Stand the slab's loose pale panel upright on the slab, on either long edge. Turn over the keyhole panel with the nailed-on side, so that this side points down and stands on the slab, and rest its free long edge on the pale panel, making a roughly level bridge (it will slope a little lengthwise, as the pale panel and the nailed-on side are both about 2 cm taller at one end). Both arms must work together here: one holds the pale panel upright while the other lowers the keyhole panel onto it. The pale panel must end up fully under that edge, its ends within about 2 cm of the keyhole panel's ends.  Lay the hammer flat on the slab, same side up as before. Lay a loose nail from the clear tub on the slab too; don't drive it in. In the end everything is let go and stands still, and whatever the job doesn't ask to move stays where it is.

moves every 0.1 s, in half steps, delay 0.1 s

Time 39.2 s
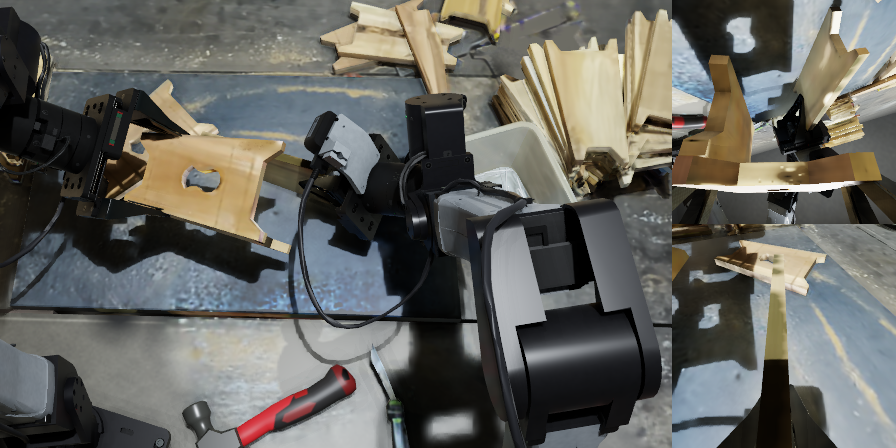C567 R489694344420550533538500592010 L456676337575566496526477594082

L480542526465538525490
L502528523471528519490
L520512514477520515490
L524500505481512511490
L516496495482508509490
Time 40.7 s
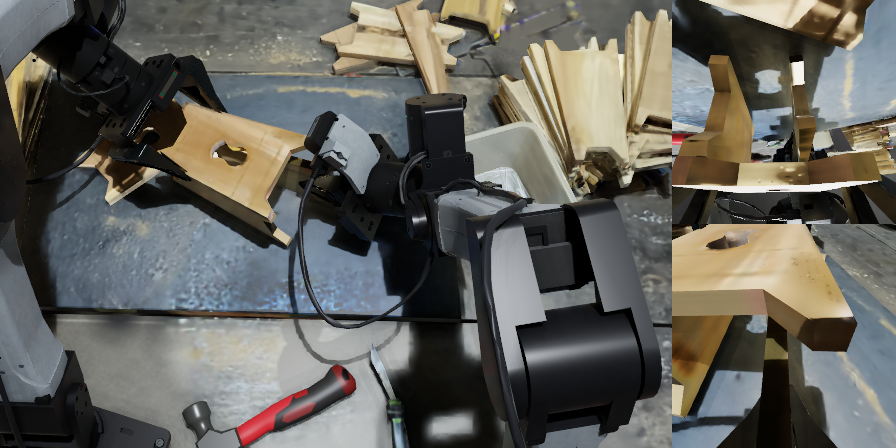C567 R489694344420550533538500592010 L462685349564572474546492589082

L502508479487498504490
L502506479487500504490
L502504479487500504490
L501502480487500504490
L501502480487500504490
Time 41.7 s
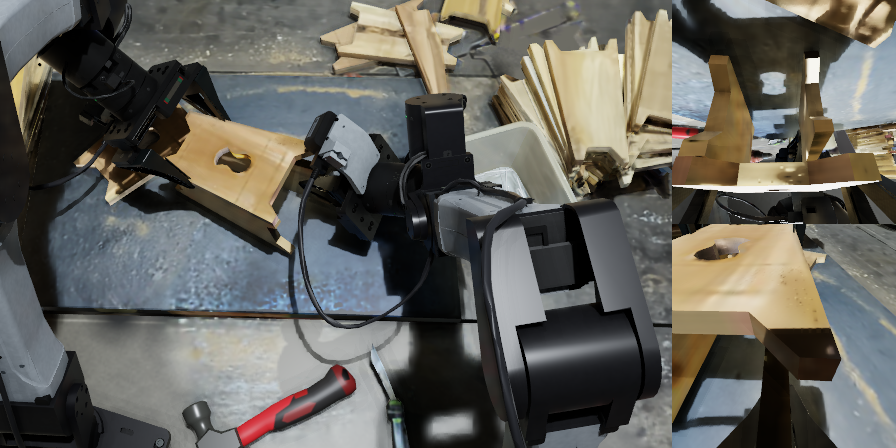C567 R489694344420550533538500592010 L463686347564571470545497589082

hold
hold
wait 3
L504502496501500503490
L511504492503500504490
L513506488504500504490
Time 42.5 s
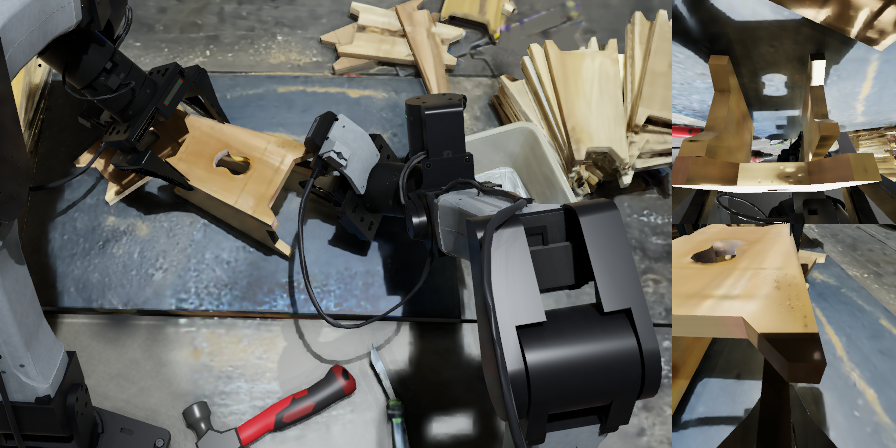C567 R489694344420550533538500592010 L463687346563571469545499589082

L513500497507500504490
L508492506510500503490
L503488508511500501490
L503490508511500501490
L503490508511500501490
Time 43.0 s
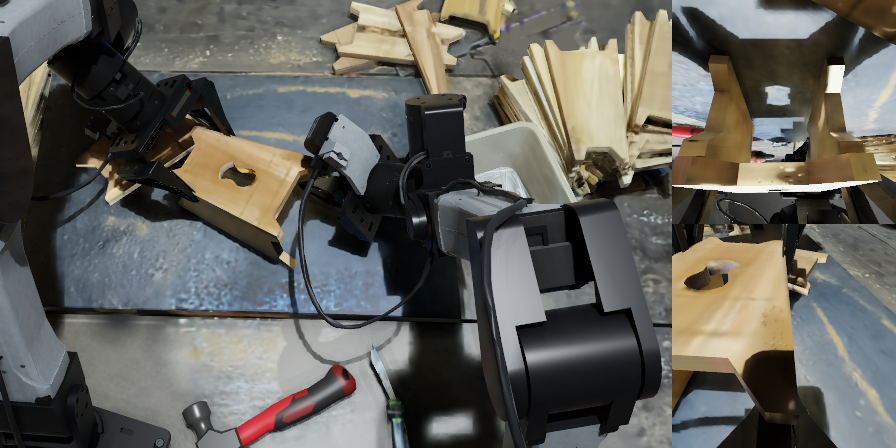C567 R489694344420550533538500593010 L464689344562571467545502589082

L503494508511500501490
L503498508513500502490
L503502508511500501490
L503506508510500503490
L502504510510500503490
L503504508510500503490
L502504510510500503490
L502504510510500503490
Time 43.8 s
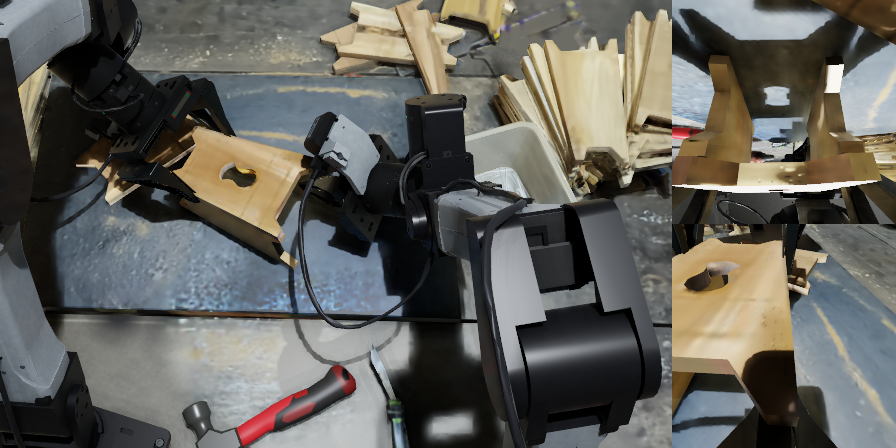C567 R489694344420550533538500593010 L464689344562571468545501589082

L502504510510500503490
L502504510508500502490
L502504510507500504490
L500504509507500504490
L499504506505500503490
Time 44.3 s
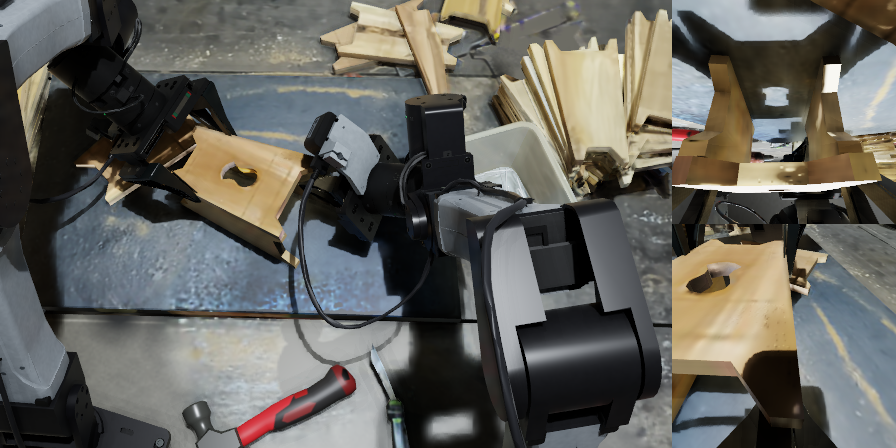C567 R489694344420550533538500593010 L465689344563572469545499589082

L499502506
L497502505
L497502505
L497502505
L497502505
L498502504
L498502504
L498502504
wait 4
L499502502502502501517
L498502504502502501517
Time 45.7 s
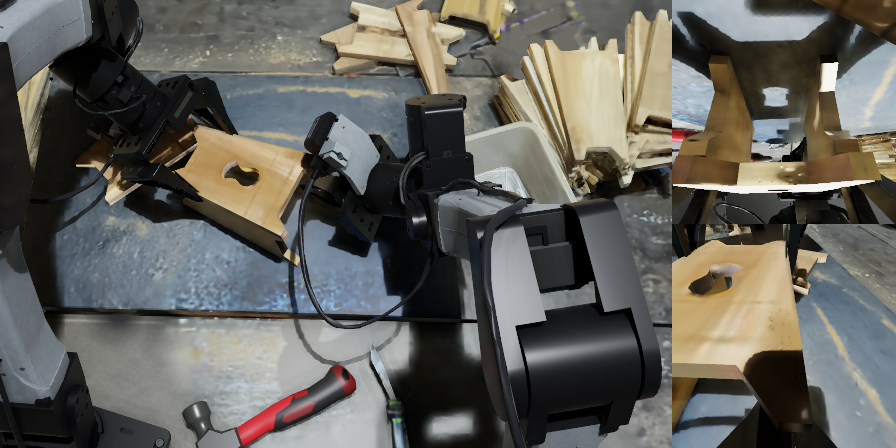C567 R489694344420550533538500593010 L465689345562572470544499590083

L499500502502502501514
L504490491494498495500
L506488487492498494500
L508486488492498494500
R499500502500500500521 L506476487492498494500
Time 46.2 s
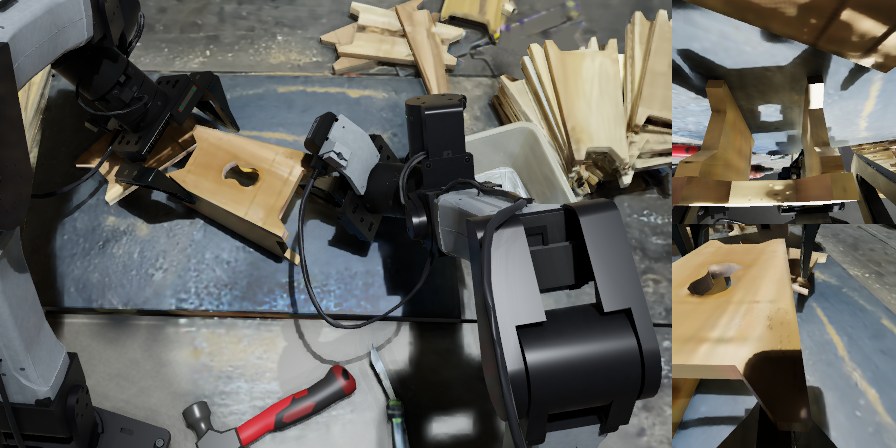C567 R489694344420550533538500592010 L464691346559576472546497589098

R500500500500500500521 L506464487495498493500
R521484490500500500517 L504456491496498494500
R542468478 L504450493
R563454471497500501488 L503428486504506496500
R571434470500502500488 L504408478508512497500
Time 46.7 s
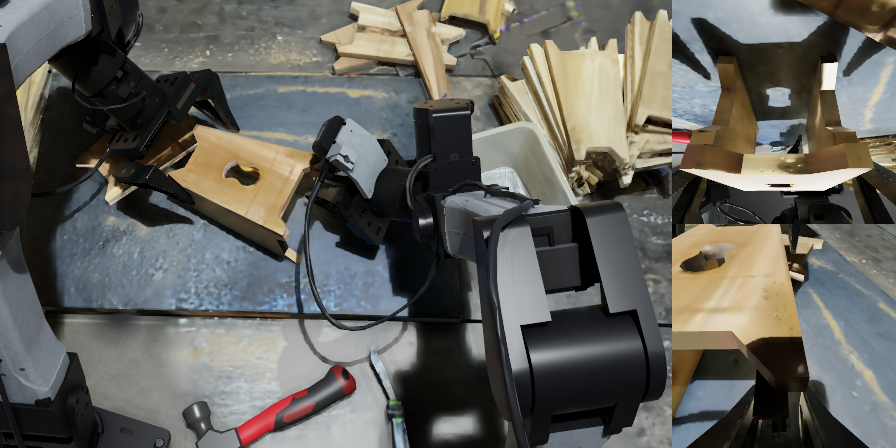C567 R494696343423554534541502591027 L464687345560574469546500589098

R568426471495506497493 L505424462514526498500
R564436465486512493500 L507448445518538500500
R569448465476520486500 L506478434517548502500
R576454469471526481500 L501494431519550503500
R580454475470530479500 L498500432521552504500
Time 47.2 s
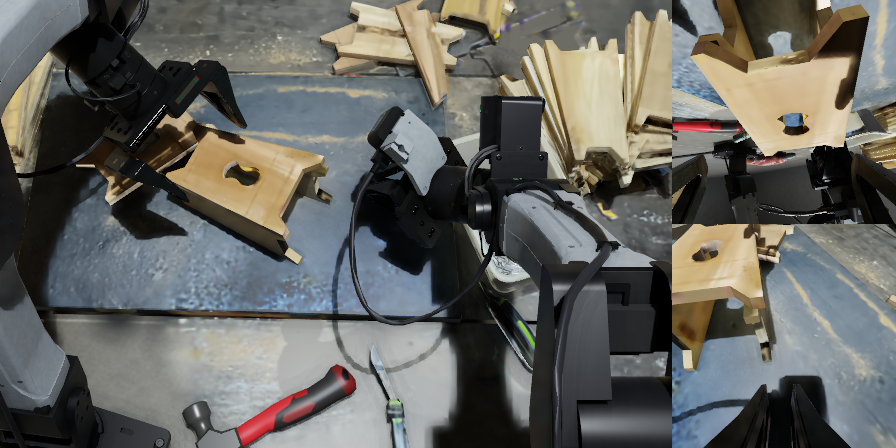C567 R509688339431561538552505585018 L467676339555576467561490579098

R581452480471532477500 L496498436523552503500
R578456478471534477500 L497496438525554504500
R576460478469534478500 L497498438525554504500
R572464478469536478500 L495502437525554504500
R570466481469538478500 L495502439527552504500
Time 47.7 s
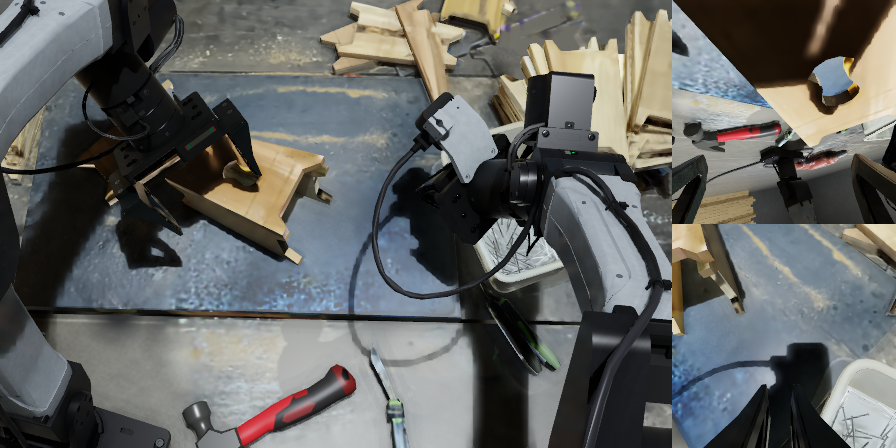C567 R525683337450578538569510571018 L468676327543581461583481553098

R565470481470538476500 L495504442527552504500
R563472482470538476500 L497506447528552503500
R560478483470540476500 L500508451528552503460
R557486484470540476500 L501512453528550503460
R555496483467542477500 L501512453530550502466
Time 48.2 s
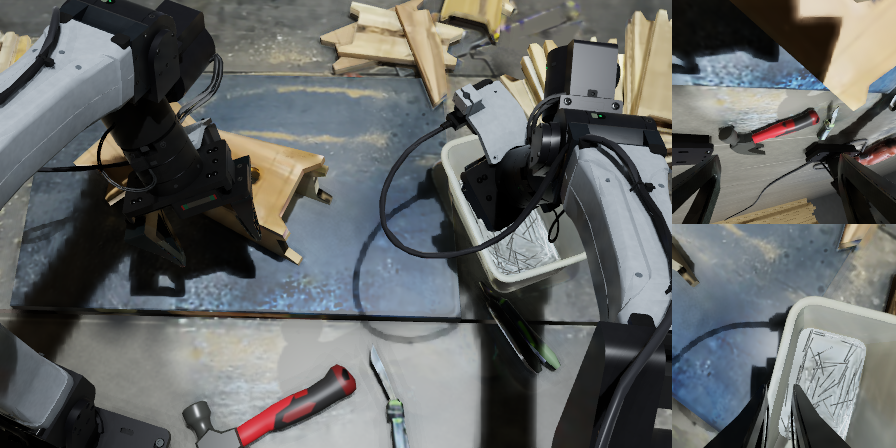C567 R536681335473591531585508552018 L470676315529587460595478520069

R554504482465542476500 L502514456530550502486
R551504483465542476500 L504514457530550502493
R549502482468540475500 L504514460530550502500
R535496484477530484500 L507518459530548502500
R519492485485518490500 L506518461531548500500
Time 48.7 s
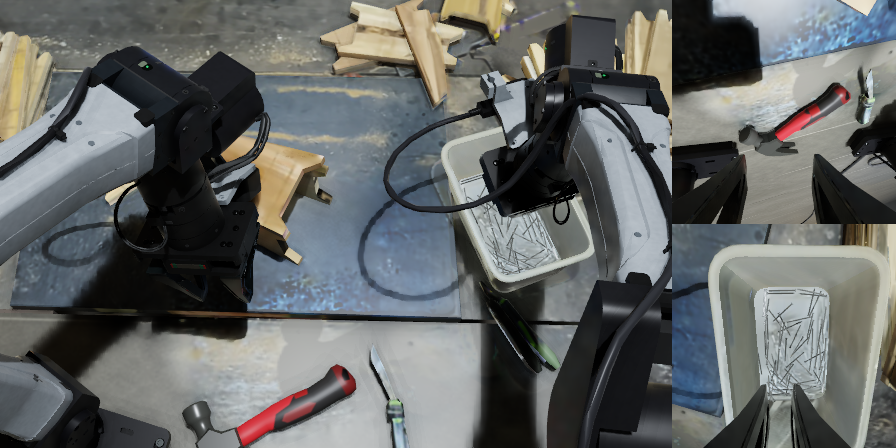C567 R547683334494598517596501529018 L472677303516593466596478484045

R506488487493510496500 L508518462531548500500
R500486496 L510518462530546499500
R498486499 L512518463530546497500
R496486500 L513518464530546497500
R495486502 L513518464530546497500
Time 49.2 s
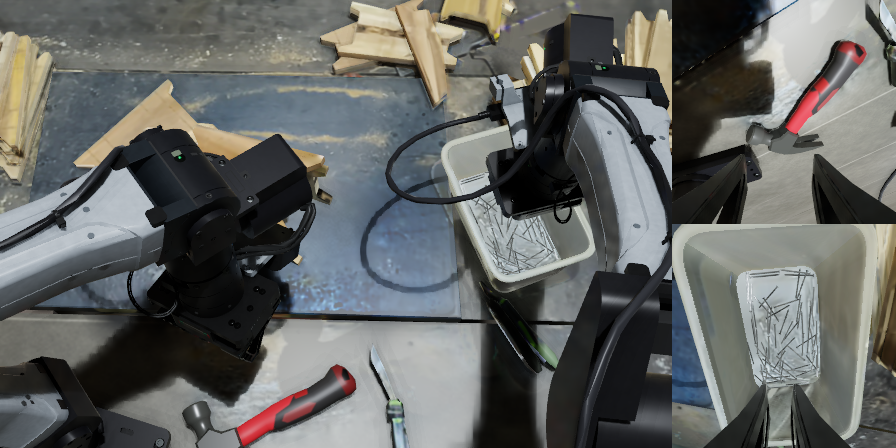C567 R549683332499599512597498524018 L474680291505597475585483450045

R495490502 L517518466530544497500
R496494500 L515518470530540497500
R496496500 L515516479529532496500
R496498500 L513514487525524495500
R495498502 L512510499519512494500
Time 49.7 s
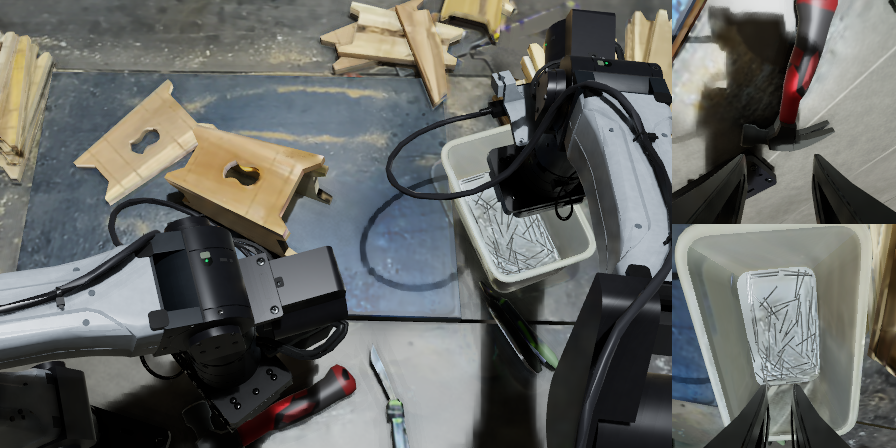C567 R549682332499599511597498523018 L476682280499599488564491423045

R496498503 L511508501516508495500
R496498503 L511506501516508495500
R497498501 L513508497514510494500
L511508496513510496500
L511508496513510496500
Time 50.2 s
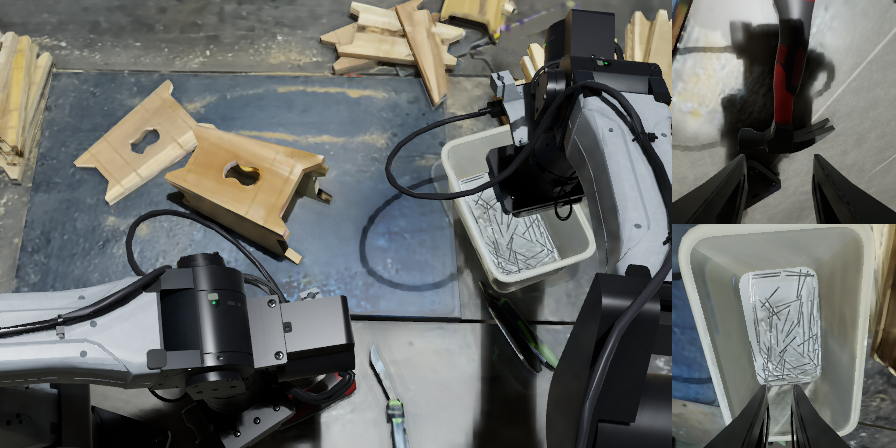C567 R549682332498599512597499523018 L477683278498600494555496417045

L512508495513510496500
L512508499512506495500
L510508507509502496500
L508508511509498496500
L508508511509498496500
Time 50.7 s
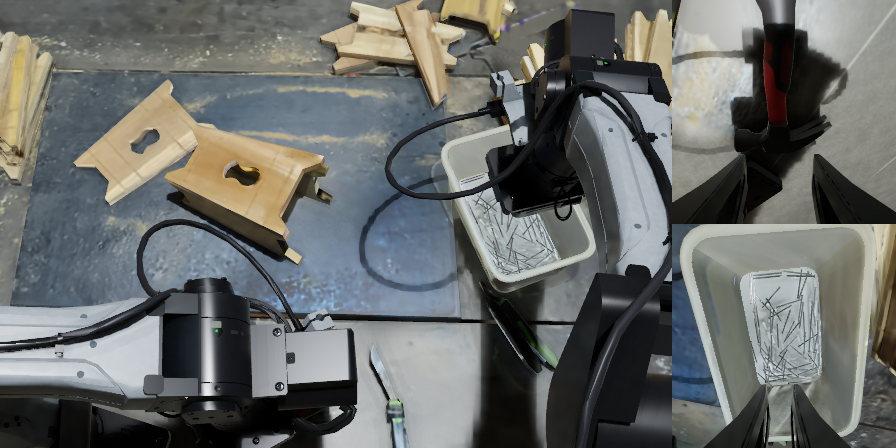C567 R548682332498599512597499523018 L477683275498600497549499413045

L506508510506498496500
L506508510506498496500
L504506509506498496500
L505504507
L504502504
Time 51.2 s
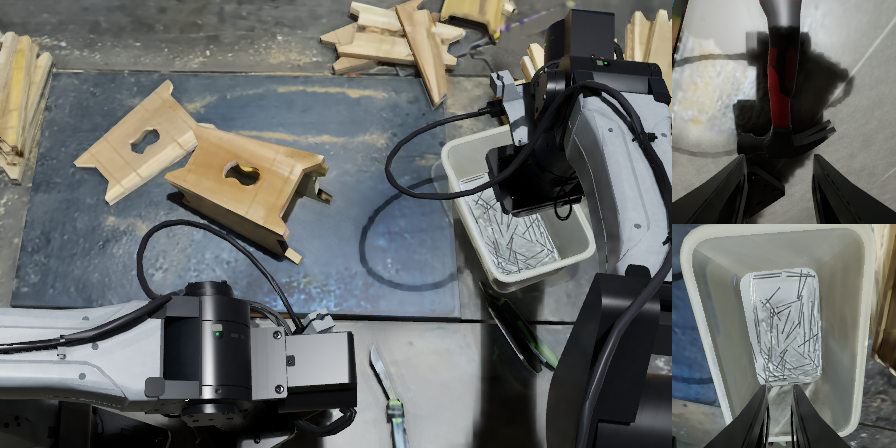C567 R548682333498599512597499523018 L477684276499600500549501413045

hold
hold
hold
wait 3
R497528501 L499528497498498499500
R495552502 L499558497
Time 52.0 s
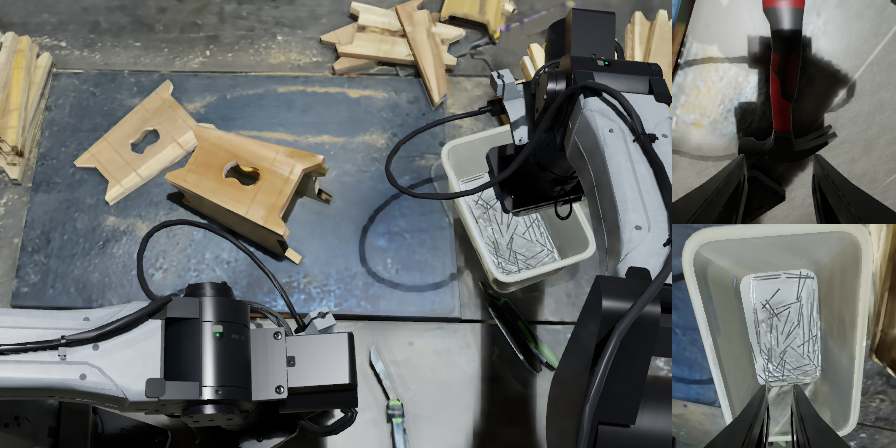C567 R548682333498599512597499523018 L478685277500600501550501413045

R494574504497498501500 L501580498498496499500
R494578508 L512580499
R498566513 L521558497498496495500
R498568508 L525544499499496493500
R499566506 L525532499499498493500
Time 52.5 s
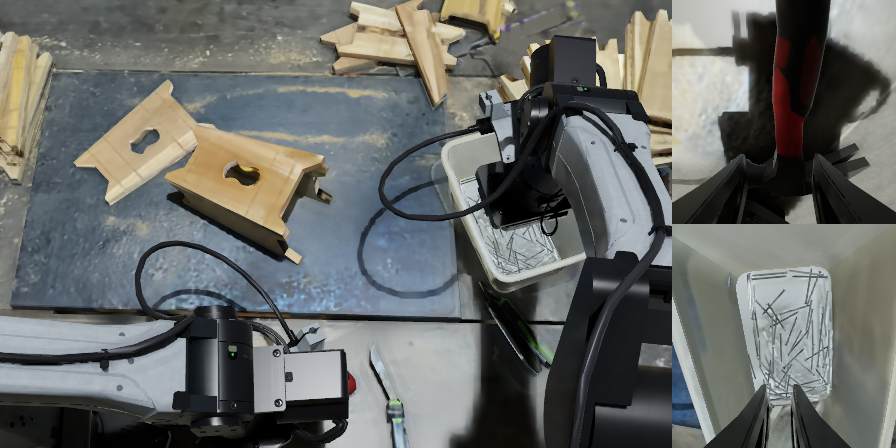C567 R547691333498599513597499524018 L476698277497600501551503414045

R500566504 L517532497
R499562502 L513530497
R499554502 L508526497
R500548500 L507522499
R500544500 L507518499
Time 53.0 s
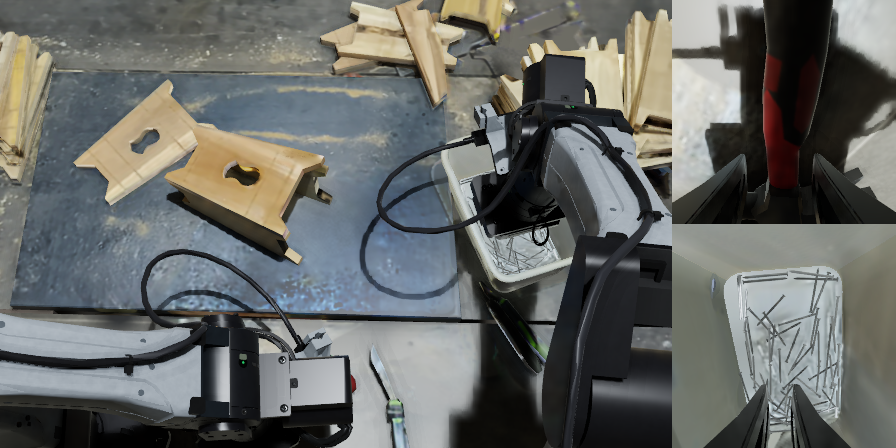C567 R547698334498599514597498524018 L477703276499600501552502414045

R499544497 L505516498
R498546495493500501500 L503512499
R499546493493500501500 L501510498
R497542492493500501500 L501508498
R499536493493500501500 L501506498
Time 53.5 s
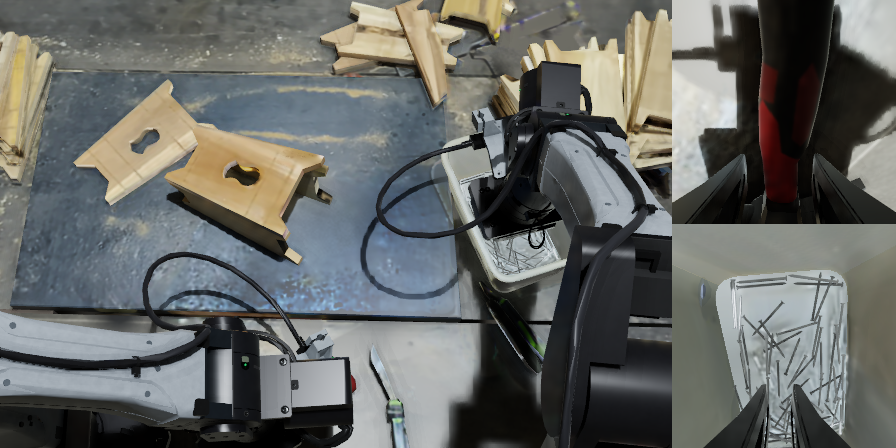C567 R547702334498599515597498524018 L478705276500600501552501414045

R499530493493500501500 L498506499
R500528491493500501500 L498506499
R498530490493500501500 L498504499
R499530488491500500500
R498526490493500501500
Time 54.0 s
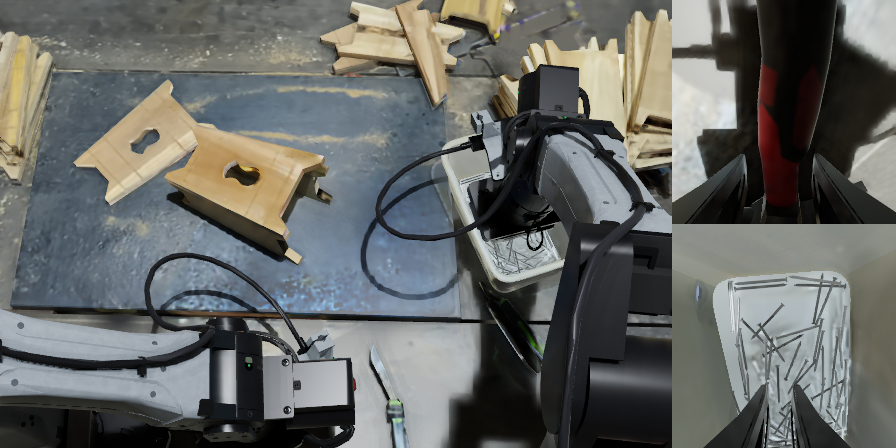C567 R547703334498599515597498524018 L478706276499600501552502414045

R499514493
R500506496
R499506497
R499506497
R500506496
R499506497
R499506497
R499504497
R499504497
R499504497
R499506497
R499504497497500501482 L501500498500498500460
R499504497497500501482 L501500498500498500460
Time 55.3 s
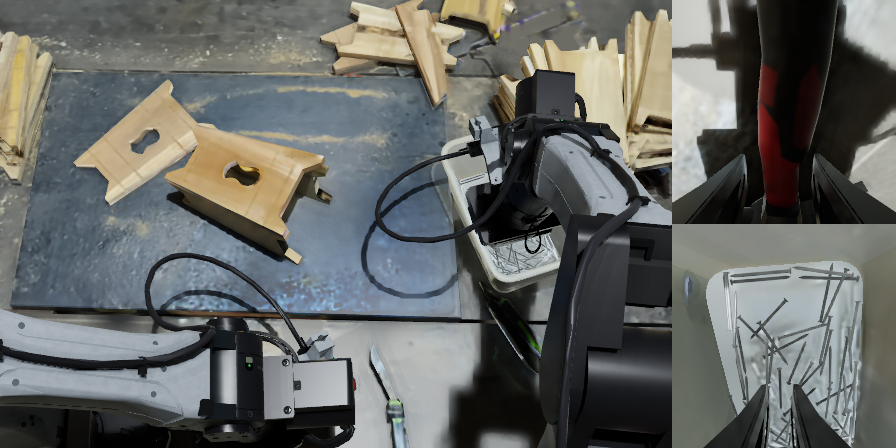C567 R547705334497599513597499525012 L478706276499600501552501414035

R505504498498500499495 L500500500500498500475
R506504496 L501500503501498498476
R506504496 L501500503500498500476
R506504496
R504456496 L500466500
R504408496 L498434499
R504360496 L500402500
R506318505 L506380501
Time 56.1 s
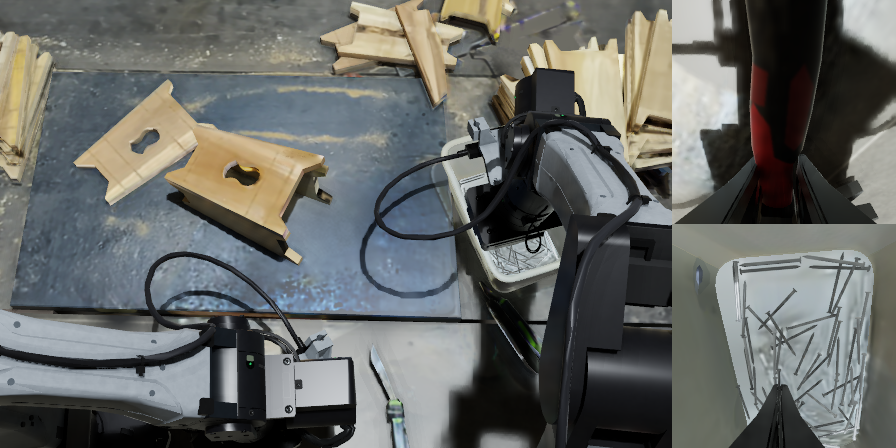C567 R546703332497600509597501525002 L477703276497600500552502415025

R506344505508500497499 L504408500
R504388496508500497499 L493432501
R503440481 L484452501
R504460484 L488452501
R503458495 L502450501
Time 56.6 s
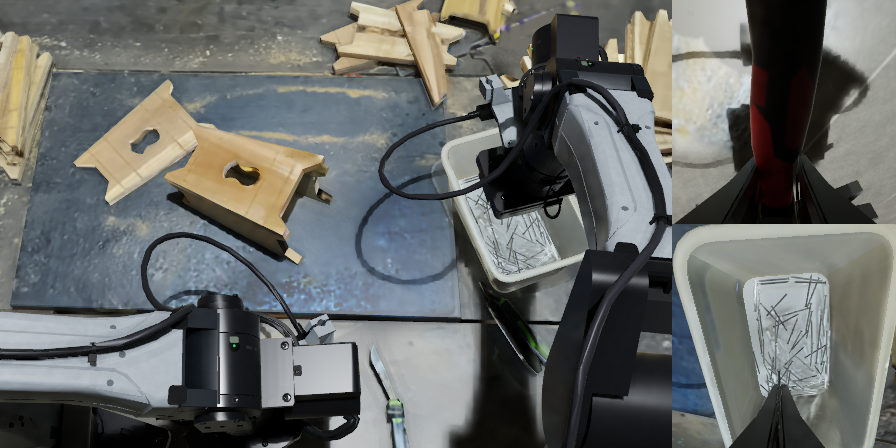C567 R547687334497600509597501525002 L478690276497600500552502415025

R503458499507500499499 L507452499502500492490
R503458504510500498499 L506454501502500492490
R503462508510500498499 L504456500502500492490
R504474511507500499499 L505456503502500492490
R503490508 L506460501502500492490
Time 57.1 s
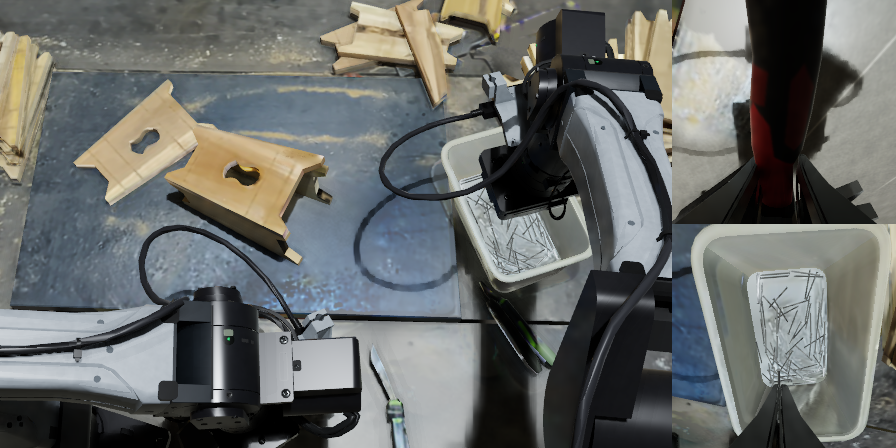C567 R547682333498599511597500525002 L477686276496600500553502415025

L508464502502502492490
R500506500 L508470502502502492490
R500506500 L508472502502502492490
R499506502 L508474502502502492490
R499506502 L510474503500502491490
